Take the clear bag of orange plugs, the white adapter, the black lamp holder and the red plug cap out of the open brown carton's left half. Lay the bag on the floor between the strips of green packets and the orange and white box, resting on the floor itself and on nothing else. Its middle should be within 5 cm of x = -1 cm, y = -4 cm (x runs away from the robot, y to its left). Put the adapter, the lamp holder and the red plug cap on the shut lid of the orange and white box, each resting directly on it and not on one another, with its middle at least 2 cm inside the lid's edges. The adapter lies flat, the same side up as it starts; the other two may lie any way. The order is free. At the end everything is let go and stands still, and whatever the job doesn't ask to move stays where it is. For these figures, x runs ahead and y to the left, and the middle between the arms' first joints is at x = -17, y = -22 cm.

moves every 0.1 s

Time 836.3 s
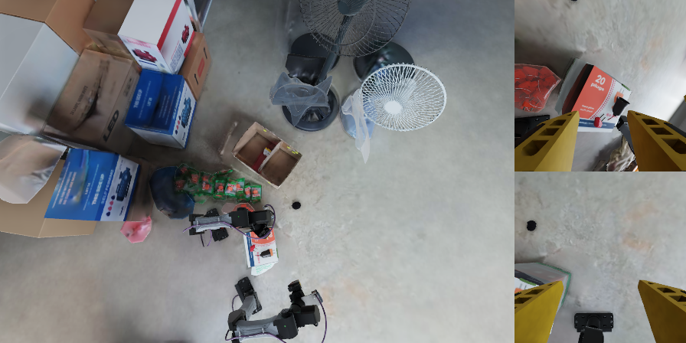C577 R555789167542588523545501411093 L506794242540587471564451441058

L500517578500458504500
L501516580501458503500
L502516582501458502500
L501516586501457502500
L502518590500457503500
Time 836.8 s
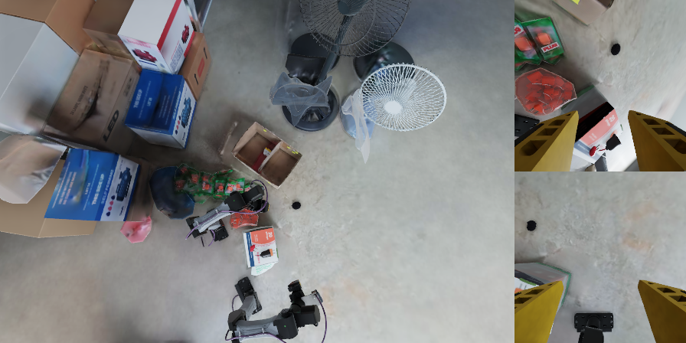C577 R555789167542588523545501411093 L504798272548587493586452487060

L502521593499458504506
L503523596499459504506
L502517597501461503505
L502512598502463501500
L501511599502465501500
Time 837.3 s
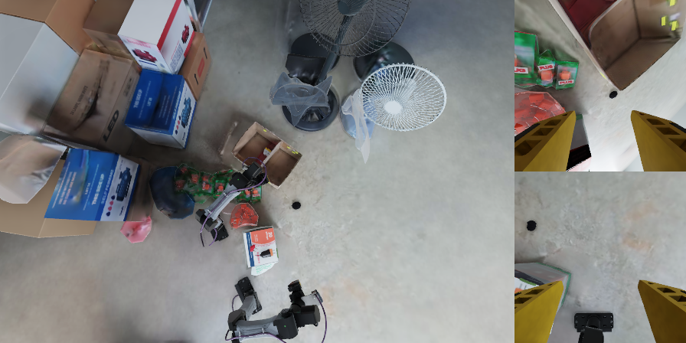C577 R555789167542588523545501411093 L503805307543590511583456534067

L499513599501466502500
L498516598501468502500
L496519596500469503500
L497529588499473503505
L497538581498476504506
